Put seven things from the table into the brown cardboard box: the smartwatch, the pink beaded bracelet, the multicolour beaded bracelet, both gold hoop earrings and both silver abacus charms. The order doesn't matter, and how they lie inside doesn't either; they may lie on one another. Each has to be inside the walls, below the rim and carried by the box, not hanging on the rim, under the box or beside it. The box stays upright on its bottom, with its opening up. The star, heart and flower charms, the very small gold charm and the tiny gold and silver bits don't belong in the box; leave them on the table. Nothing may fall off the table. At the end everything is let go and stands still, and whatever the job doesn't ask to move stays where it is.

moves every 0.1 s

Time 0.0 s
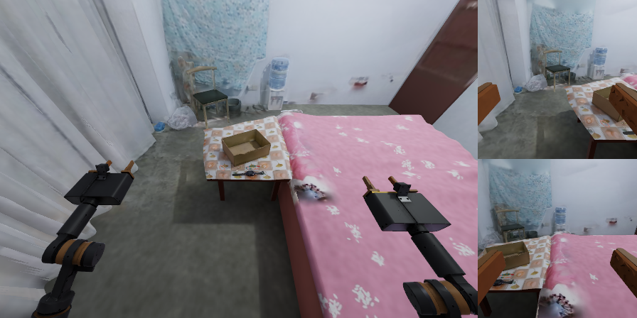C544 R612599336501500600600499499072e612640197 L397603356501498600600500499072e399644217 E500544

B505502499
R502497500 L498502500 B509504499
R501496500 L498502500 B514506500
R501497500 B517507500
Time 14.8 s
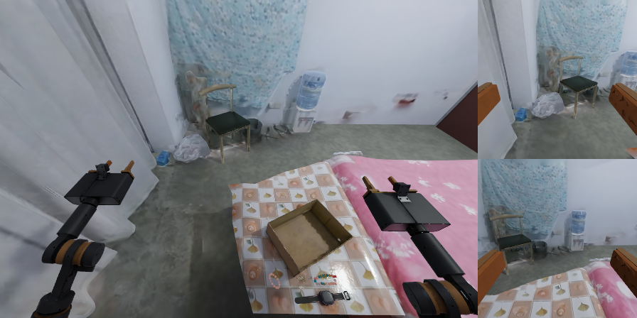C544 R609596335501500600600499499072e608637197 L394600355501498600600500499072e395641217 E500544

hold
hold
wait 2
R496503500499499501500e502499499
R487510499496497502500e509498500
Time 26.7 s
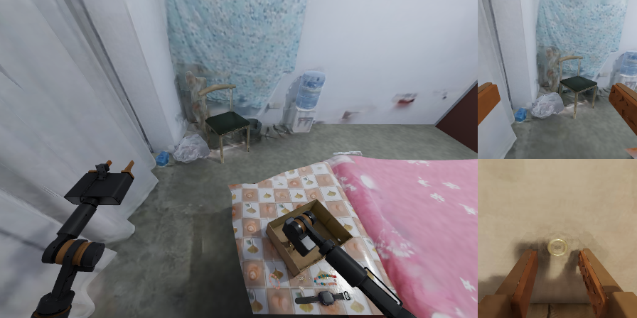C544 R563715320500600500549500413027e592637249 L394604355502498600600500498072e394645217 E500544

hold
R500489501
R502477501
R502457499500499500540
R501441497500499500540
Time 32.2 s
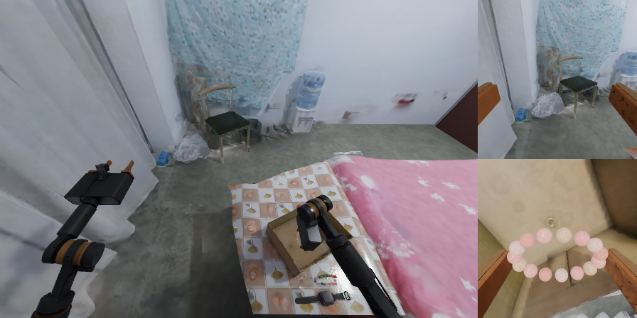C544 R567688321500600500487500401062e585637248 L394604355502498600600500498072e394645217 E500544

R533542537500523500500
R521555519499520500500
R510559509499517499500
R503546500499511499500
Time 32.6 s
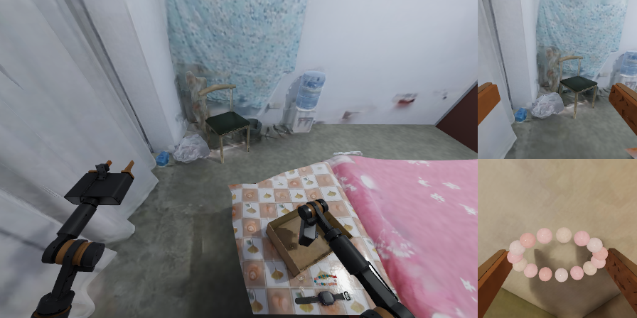C544 R575710328501600499461500408062e588636253 L394604355502498600600500498072e394645217 E500544

R501531498499506500500
R500515499500503500514
R500504499500501500511
R500500500500500500506
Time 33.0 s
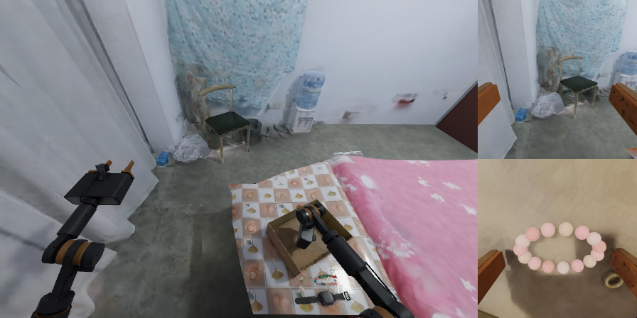C544 R576716328501600499457500410072e587636253 L394604355502498600600500498072e394645217 E500544

hold
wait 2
R500489500500502500500
R500478500500504500500
R499457497500508501495
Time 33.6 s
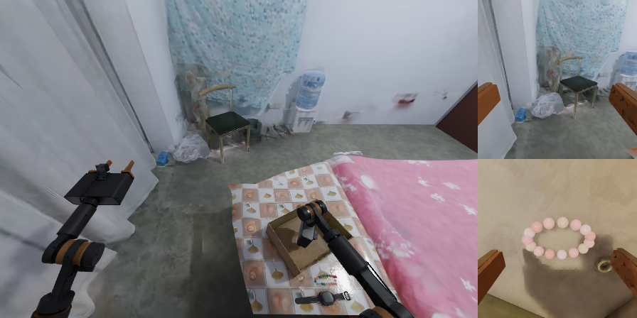C544 R576709328501600499452499412071e587636252 L394604355502498600600500498072e394645217 E500544

R499441493500512501495
R496443475501515500495
R494451457501517500495
R491472441501517501495
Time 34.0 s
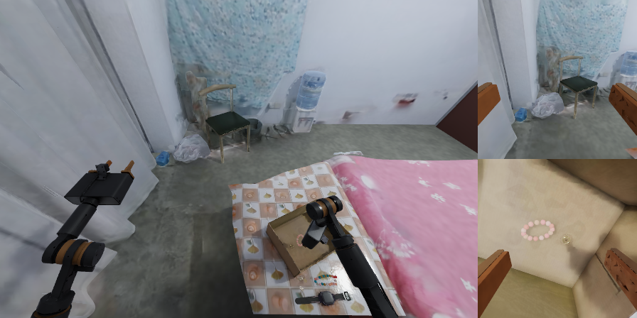C544 R574687315501600500433500426063e582639242 L394604355502498600600500498072e394645217 E500544

R490489432501517501495
R490501427499516501495
R489506427499514501495
R489524439499509500495
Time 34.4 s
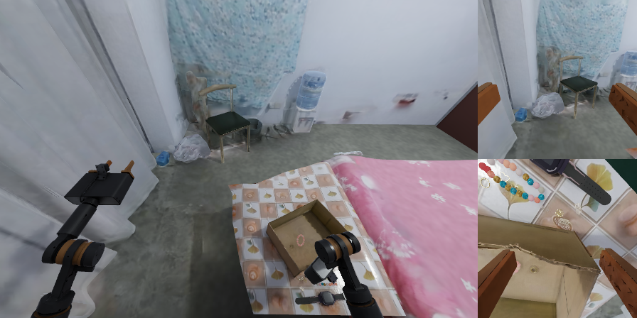C544 R570688287500600500418500442056e575641215 L394604355502498600600500498072e394645217 E500544

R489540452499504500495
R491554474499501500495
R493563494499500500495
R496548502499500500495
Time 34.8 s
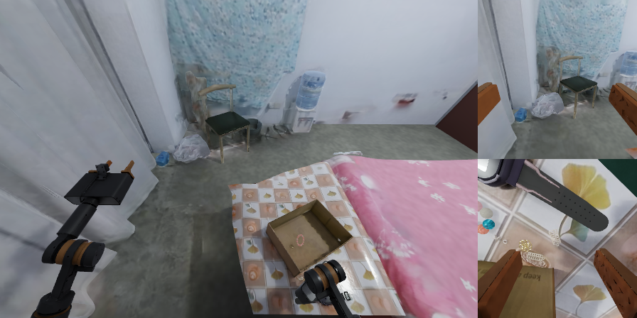C544 R565707278500600500417500444049e575640202 L394604355502498600600500498072e394645217 E500544

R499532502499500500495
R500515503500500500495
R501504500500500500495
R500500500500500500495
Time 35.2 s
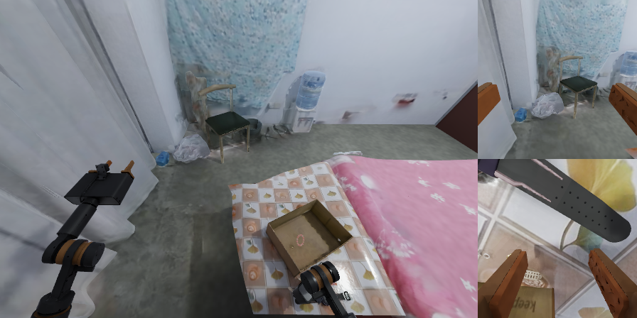C544 R565715279500600499418499443040e576641203 L394604355502498600600500498072e394645217 E500544

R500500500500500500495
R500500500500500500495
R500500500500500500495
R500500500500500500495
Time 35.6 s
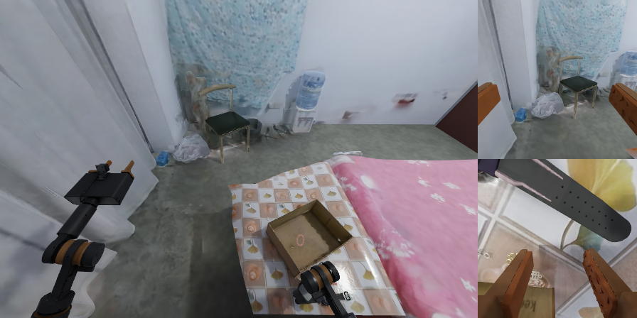C544 R565715279500600499418499443033e576641203 L394604355502498600600500498072e394645217 E500544

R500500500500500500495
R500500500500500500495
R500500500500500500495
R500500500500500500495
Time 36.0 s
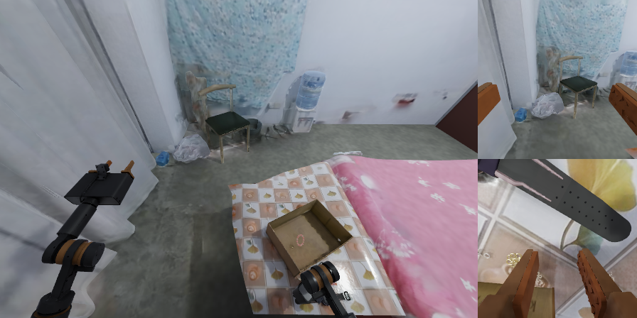C544 R565715279500600499418499443025e576641203 L394604355502498600600500498072e394645217 E500544

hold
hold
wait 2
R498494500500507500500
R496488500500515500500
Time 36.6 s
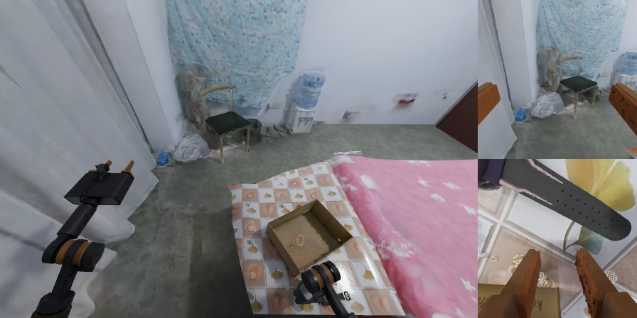C544 R566714279500600499413500450023e574640203 L394604355502498600600500498072e394645217 E500544

R489483500500528500506
R485481500500539500506
R479490500500543500500
R476500500500545500500
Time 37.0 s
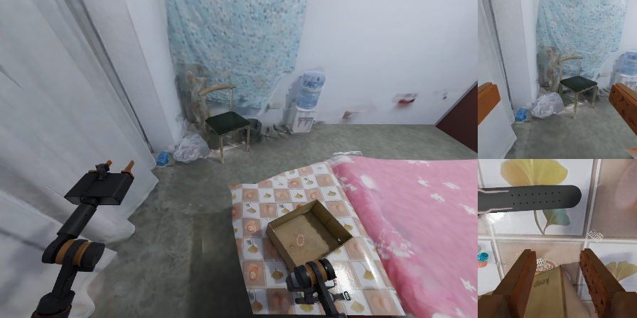C544 R561708279501600499400501498029e563636202 L394604355502498600600500498072e394645217 E500544

R476509499500543501500
R478515499500542501500
R485516498500531500500
R488513499500519500500
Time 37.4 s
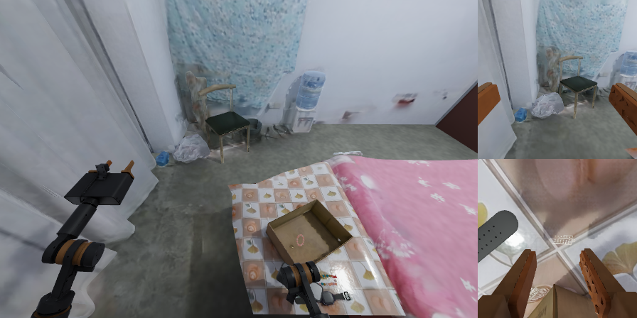C544 R552713279501600500416501554029e551631202 L394604355502498600600500498072e394645217 E500544

R495507499500509500500
hold
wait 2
R499501500
R499502501499499500500
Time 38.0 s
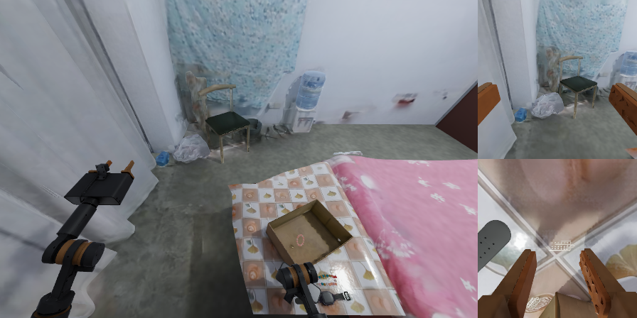C544 R551715279501600499421501561029e550631203 L394604355502498600600500498072e394645217 E500544

R499503501
R500503501
R500503500500499501500
R499503500
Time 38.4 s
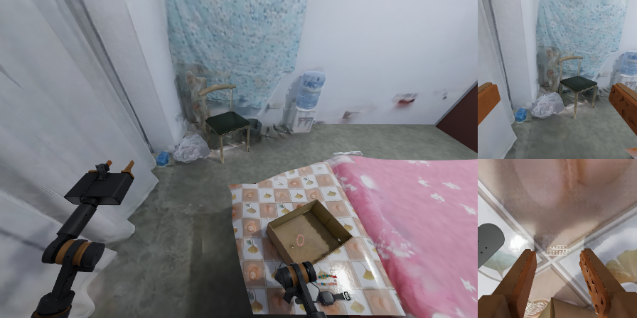C544 R550717279500600499420501560029e551631204 L394604355502498600600500498072e394645217 E500544

R499503500
R499503500500499500500
R500503500
R500503500
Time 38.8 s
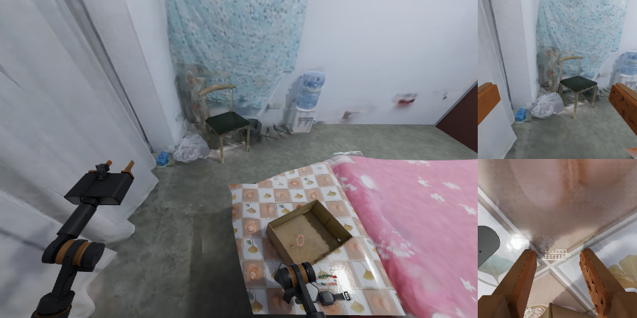C544 R550718279500600499419501559029e551631204 L394604355502498600600500498072e394645217 E500544

R501503500
R501502500
R500502500
R500502500
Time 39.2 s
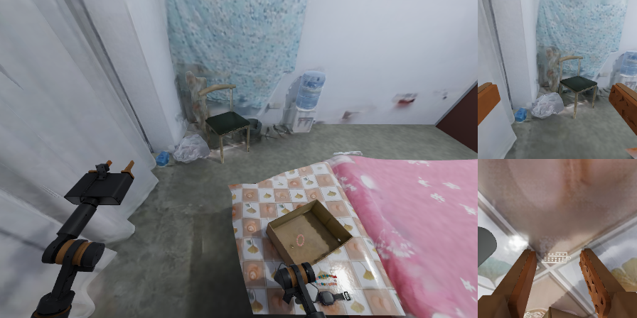C544 R550719279500600499419501559029e551631204 L394604355502498600600500498072e394645217 E500544

R500502500
R500502500
hold
R500502500
R500500500
R500500500
R500500499
hold
R500498500
R500498499
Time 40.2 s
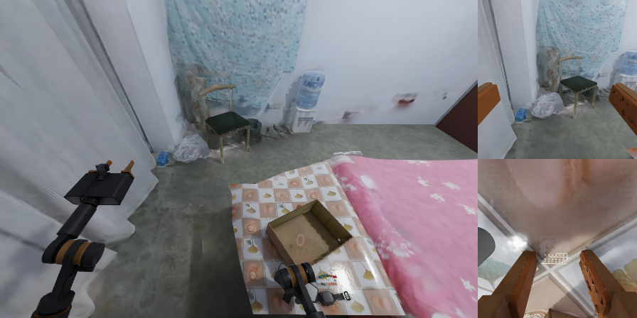C544 R550719279500600499419501559029e551631204 L394604355502498600600500498072e394645217 E500544

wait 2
R500501500
R500502500
hold
R500501500500500500495
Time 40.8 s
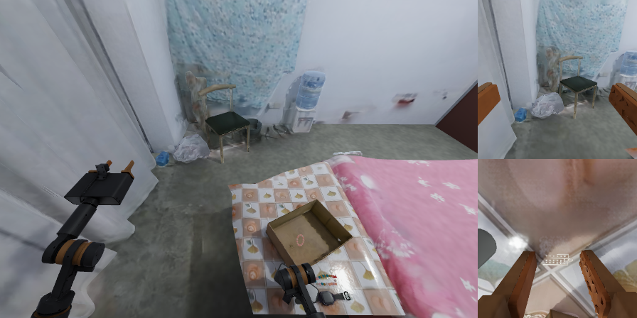C544 R550719279500600499419500559028e551631204 L394604355502498600600500498072e394645217 E500544

R500500500500500500495
R500500500500500500495
R500500501500500500495
R500500500500500500495
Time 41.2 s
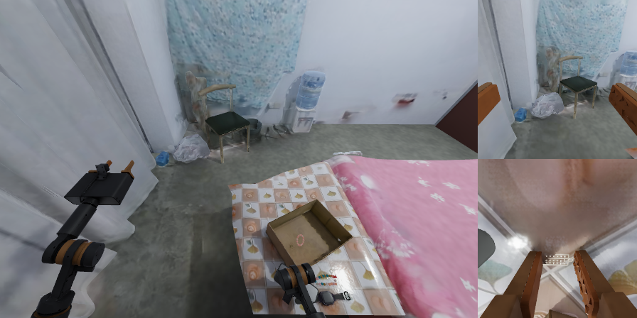C544 R550719279500600499419500559020e551631204 L394604355502498600600500498072e394645217 E500544

R500500500500500500495
R500500500500500500495
R500500500500500500495
R500500500500500500495
